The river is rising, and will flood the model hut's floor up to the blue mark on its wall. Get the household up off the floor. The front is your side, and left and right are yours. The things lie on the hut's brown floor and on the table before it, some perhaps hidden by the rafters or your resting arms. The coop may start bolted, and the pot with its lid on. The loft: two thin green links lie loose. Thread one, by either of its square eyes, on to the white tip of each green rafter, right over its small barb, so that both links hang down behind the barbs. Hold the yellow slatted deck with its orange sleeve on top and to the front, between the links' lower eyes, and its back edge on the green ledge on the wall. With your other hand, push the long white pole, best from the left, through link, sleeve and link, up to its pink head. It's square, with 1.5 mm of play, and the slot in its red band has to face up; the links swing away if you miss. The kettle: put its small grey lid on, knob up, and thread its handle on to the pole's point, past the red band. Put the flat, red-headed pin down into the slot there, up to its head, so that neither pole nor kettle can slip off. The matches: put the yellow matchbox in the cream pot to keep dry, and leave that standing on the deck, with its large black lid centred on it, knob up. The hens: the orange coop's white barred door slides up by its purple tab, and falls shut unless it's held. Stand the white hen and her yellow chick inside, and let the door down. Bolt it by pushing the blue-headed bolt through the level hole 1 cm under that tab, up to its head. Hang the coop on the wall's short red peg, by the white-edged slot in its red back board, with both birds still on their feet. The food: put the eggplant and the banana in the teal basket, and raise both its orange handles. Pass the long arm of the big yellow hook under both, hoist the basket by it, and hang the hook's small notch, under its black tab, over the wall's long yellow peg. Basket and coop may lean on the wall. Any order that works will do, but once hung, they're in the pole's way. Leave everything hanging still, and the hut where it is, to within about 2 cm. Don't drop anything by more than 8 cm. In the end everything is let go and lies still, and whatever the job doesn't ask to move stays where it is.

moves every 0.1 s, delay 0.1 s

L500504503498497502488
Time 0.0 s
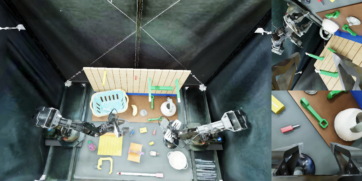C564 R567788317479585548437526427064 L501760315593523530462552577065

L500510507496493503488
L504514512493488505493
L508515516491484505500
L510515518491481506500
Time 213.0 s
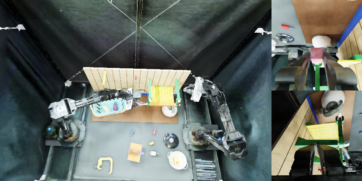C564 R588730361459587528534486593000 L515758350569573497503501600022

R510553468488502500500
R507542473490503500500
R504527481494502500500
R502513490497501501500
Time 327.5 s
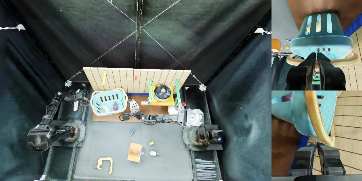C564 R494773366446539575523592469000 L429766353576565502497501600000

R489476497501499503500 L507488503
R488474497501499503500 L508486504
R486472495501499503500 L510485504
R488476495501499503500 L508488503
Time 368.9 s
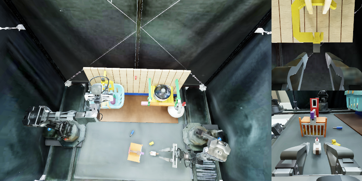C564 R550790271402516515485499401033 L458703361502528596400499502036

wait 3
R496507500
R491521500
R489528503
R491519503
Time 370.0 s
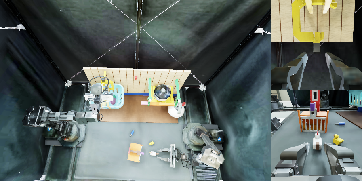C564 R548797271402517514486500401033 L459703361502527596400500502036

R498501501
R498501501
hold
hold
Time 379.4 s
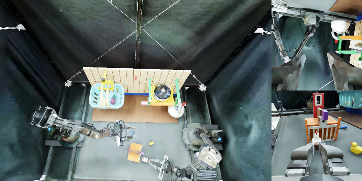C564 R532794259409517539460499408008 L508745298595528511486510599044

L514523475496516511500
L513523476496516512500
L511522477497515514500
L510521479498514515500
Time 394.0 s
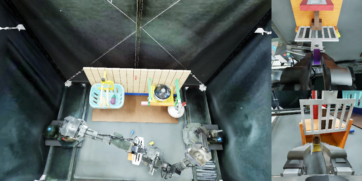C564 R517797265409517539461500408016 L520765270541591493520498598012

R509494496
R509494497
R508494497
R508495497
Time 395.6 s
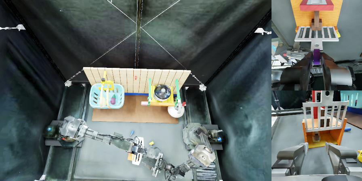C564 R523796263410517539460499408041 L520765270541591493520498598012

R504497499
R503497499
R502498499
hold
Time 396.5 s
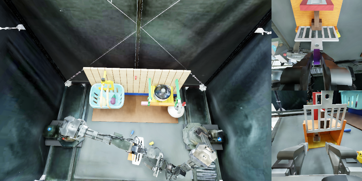C564 R524794263409516537462499407041 L520765270541591493520498598012

R507467495503482505500
R513461493503478506500
R519460493503475507500
R526463492503473507500
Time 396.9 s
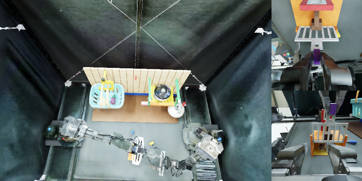C564 R527782260402509515484500401041 L520765270541591493520498598012

R532468494504474506500
R535474496504476505500
R535482497504478504500
R530490499503483503500
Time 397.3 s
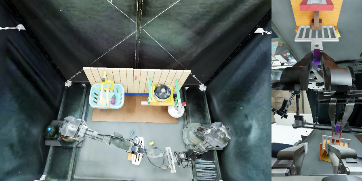C564 R539769256402501483517503402041 L520765270541591493520498598012

R520497501503490501500
R508501503502496500500
R501504503
R498506503
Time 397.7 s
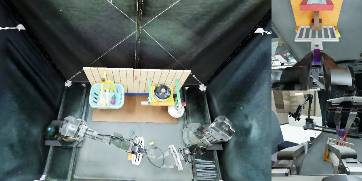C564 R546766256405498470530506405041 L520765270541591493520498598012

R497506504
R497506504
R497506504
R498506503
R498505502
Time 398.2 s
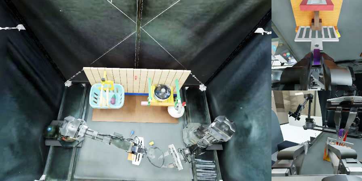C564 R546766256405499470530506405041 L520765270541591493520498598012

R499503501
hold
hold
hold
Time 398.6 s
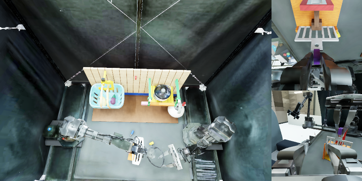C564 R546767257404500471529506405041 L520765270541591493520498598012

hold
R499499500
R497501502501499500500
R494503504502499500500
R490505508503499501500
R487508510504499500500
R485510513504498500500
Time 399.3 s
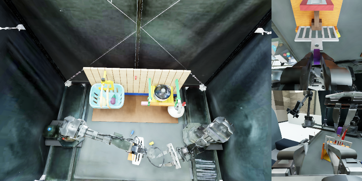C564 R543769259405500470530509405041 L520765270541591493520498598012

R485512516505498499500
R484514519504497498500
R486517521504497496500
R488519524504497496500
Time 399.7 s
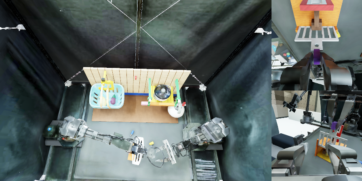C564 R538774265405505468533513406041 L520765270541591493520498598012

R491521525503496495500
R493521526502496494500
R497521527501496493500
R500521526500496493500
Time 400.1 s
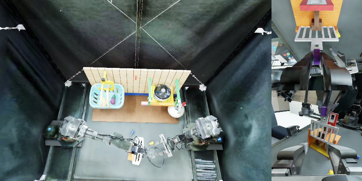C564 R535781274407512465536514408041 L520765270541591493520498598012

R504521526498496493500
R507519524497497493500
R509515521497497494500
R510512517497497495500
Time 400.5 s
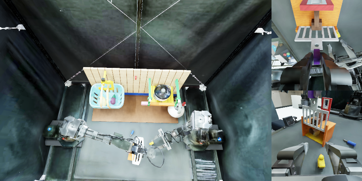C564 R537790285410522462541507409041 L520765270541591493520498598012

R510511515497497496500
R509508512497498497500
R507505509497498498500
R505502504
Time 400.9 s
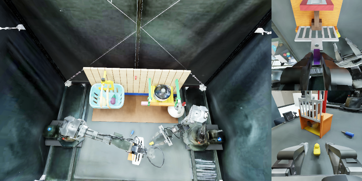C564 R541794291413525459543501410041 L520765270541591493520498598012

R502500502
hold
hold
hold
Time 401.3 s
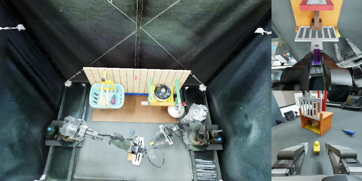C564 R542795291413525457544500410041 L520765270541591493520498598012

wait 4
R496507498
R492522496
R491528494500501500500
R495519493
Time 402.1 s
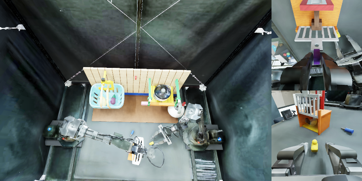C564 R540797292413525458543499410041 L520765270541591493520498598012

R499508494
R501502497
R501501497
R501501497
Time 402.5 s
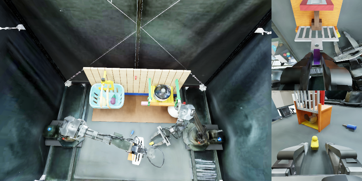C564 R539802291412525459542499409041 L520765270541591493520498598012

R501501496
R501500497
R501500497
hold
hold
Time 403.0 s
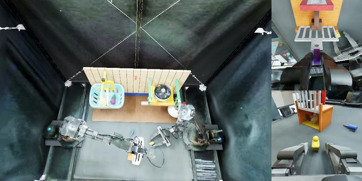C564 R539802291412525459543499410041 L520765270541591493520498598012

hold
hold
R501500500500500500460
R500500500500500500460
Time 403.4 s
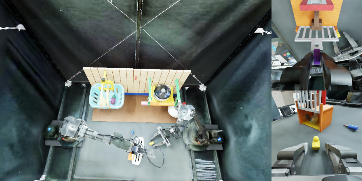C564 R539802290412525458543499410033 L520765270541591493520498598012

R501500499500499500474
R500500500500500500484
R500500500500500500484
R500500501500500500484
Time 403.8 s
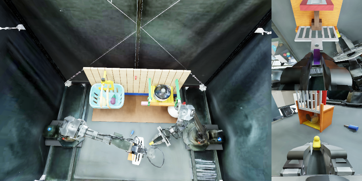C564 R539802290413525458543500410017 L520765270541591493520498598012

R500494500
R500488500
R500486501
R501491501
R501496500
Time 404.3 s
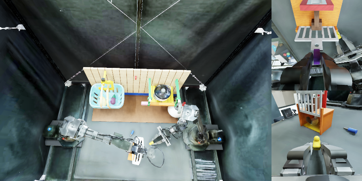C564 R539799290413525458544500410017 L520765270541591493520498598012

R501498501
R501498501
R500498501
R500498501
hold
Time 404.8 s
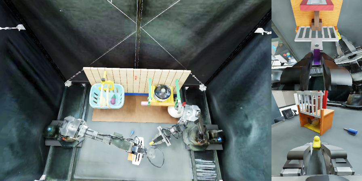C564 R539799290413525457544500410017 L520765270541591493520498598012

hold
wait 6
R499500500
R498499499501501500490
R495498497502502501490
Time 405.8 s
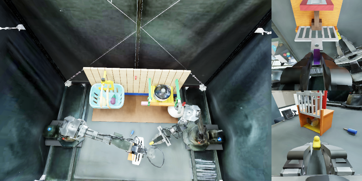C564 R539798290413525458543500410017 L520765270541591493520498598012

R493497492503502501490
R491496487504502502490
R490494486505503503490
R490493484505503503490
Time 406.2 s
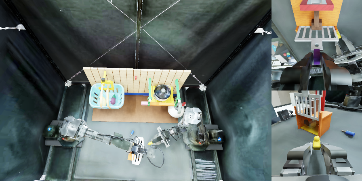C564 R536797289410525463539504408017 L520765270541591493520498598012

R490491483505504504490
R491488482505505505490
R493487480504505505490
R495486479504505505490
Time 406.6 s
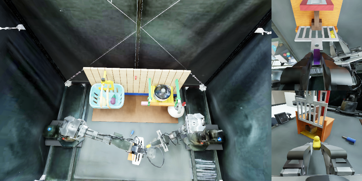C564 R533794283407522470533510406017 L520765270541591493520498598012

R498486480503506504490
R501485479502506504490
R504485480501506504490
R506486481500506504490
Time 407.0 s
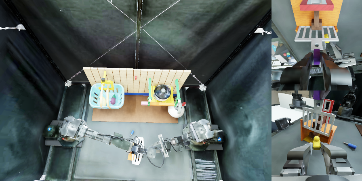C564 R532789277404519478525514404017 L520765270541591493520498598012

R508487483499506503490
R510489485498506502490
R511490487498505502490
R511493488499504501490
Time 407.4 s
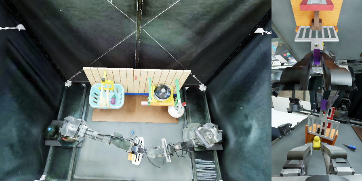C564 R535785271402515485517513402017 L520765270541591493520498598012

R509495491499503500490
R507496492
R504497494
R502498495
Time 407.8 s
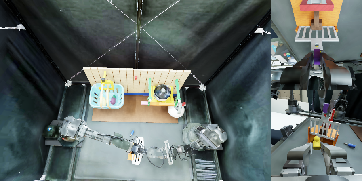C564 R538783269402515488513511402017 L520765270541591493520498598012

R501499496
R501500495
R501501495
R501500495
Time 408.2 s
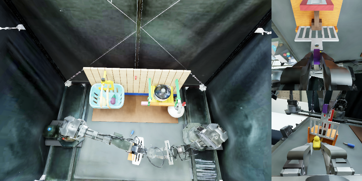C564 R539782269402515489513511401017 L520765270541591493520498598012

R500500496
R499500497
hold
R499500498
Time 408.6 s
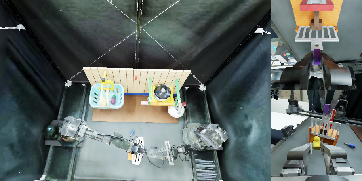C564 R539782268402515488514512402017 L520765270541591493520498598012

hold
hold
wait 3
R498500501499502500490
R494502502499506500490
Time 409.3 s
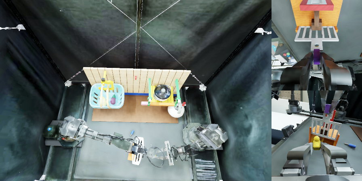C564 R539783268402515488513512402017 L520765270541591493520498598012

R488505504498511500490
R485509504497515499490
R484513506496519498490
R485517506495521497490
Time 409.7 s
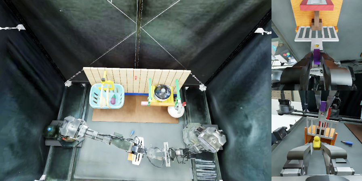C564 R535784269401515499502509400017 L520765270541591493520498598012

R489520505494522497490
R494523504494522496490
R499524502494521496490
R502523500494518496490
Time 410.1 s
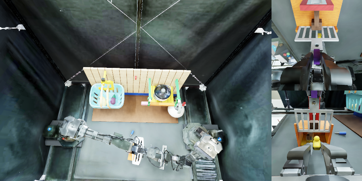C564 R531792271406519527473503404017 L520765270541591493520498598012

R504519499495514496490
R504512499497510497490
R502506499498505498490
hold
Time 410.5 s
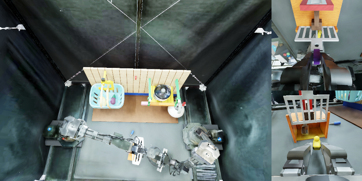C564 R532798270412524541458500409017 L520765270541591493520498598012

hold
hold
hold
R495500502
R489501504
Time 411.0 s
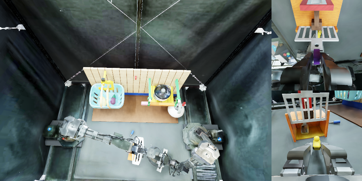C564 R532798270412525541457500410017 L520765270541591493520498598012

R485502507
R486502509
R486501509
R485501508
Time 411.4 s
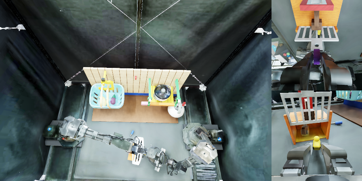C564 R528799271412525540458499409017 L520765270541591493520498598012

R484501509
R489500508
R489501507
R488500507
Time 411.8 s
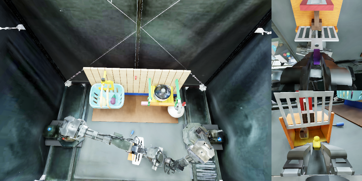C564 R524799273412525540458499409017 L520765270541591493520498598012

R487500508
R488500508
R492500507
R493500506
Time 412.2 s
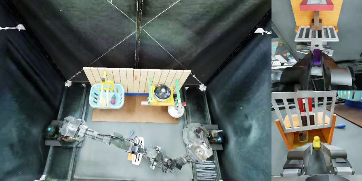C564 R521800274412525540458499409017 L520765270541591493520498598012

R492500505
R491500506
R491499507
R492499507
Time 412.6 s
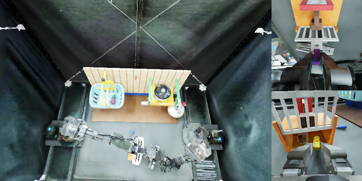C564 R519800275412525540458500409017 L520765270541591493520498598012

R493499506
R493499505
R493500505
R493499505
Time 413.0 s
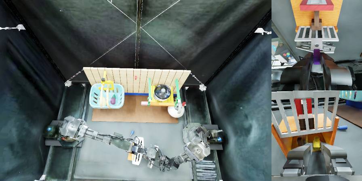C564 R517800276412525540458500409017 L520765270541591493520498598012

R493500506
R493499505
R494500505
R494500505
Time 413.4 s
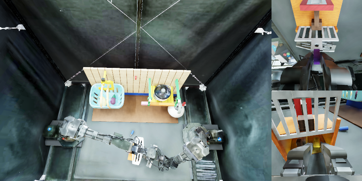C564 R515800277412525540458500409017 L520765270541591493520498598012

R494501505
R495502506
R495502505
R496502505
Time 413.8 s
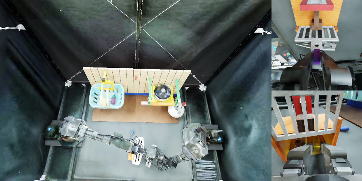C564 R514801277412526540458500409017 L520765270541591493520498598012

R497500505
R498500504
R498500505
R498500505
R499500505
R499500504
